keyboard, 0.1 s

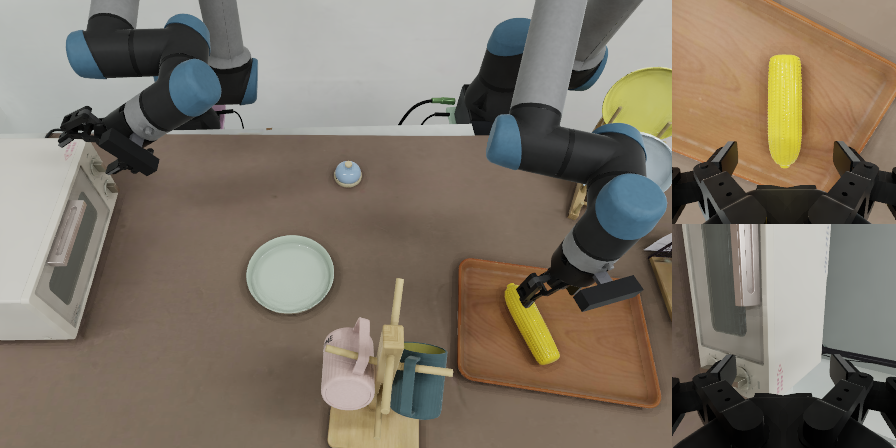R -441 662 581, -83 56 -1, -56 -83 -2, 85. L 391 784 368, 0 100 0, -96 0 -28, 85. Camera 918, 1 83 55, 100 -1 0

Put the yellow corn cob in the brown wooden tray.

esc
